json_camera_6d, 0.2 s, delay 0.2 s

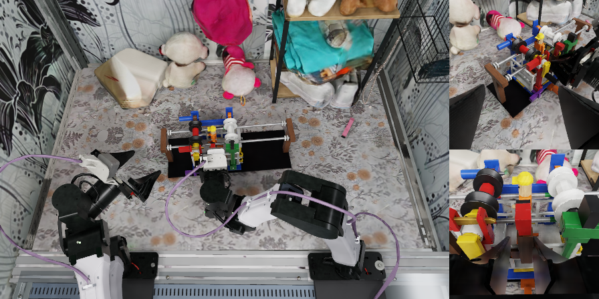R -34 14 950, -7 -87 49, 100 -7 2, 26. L -205 34 823, 62 -70 35, 78 53 -32, 89. Camera 963, -3 -49 -87
{"right": {"position": [-0.034, 0.014, 0.950], "rotation": [-0.021, -0.492, -0.871, 0.997, -0.069, 0.015], "gripper": 0.026}, "left": {"position": [-0.205, 0.034, 0.823], "rotation": [-0.041, -0.474, -0.880, 0.782, 0.533, -0.323], "gripper": 0.089}}

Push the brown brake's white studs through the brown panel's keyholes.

{"right": {"position": [-0.030, 0.018, 0.951], "rotation": [-0.040, -0.495, -0.868, 0.997, -0.076, -0.002], "gripper": 0.031}, "left": {"position": [-0.205, 0.035, 0.823], "rotation": [-0.041, -0.475, -0.879, 0.783, 0.532, -0.324], "gripper": 0.090}}
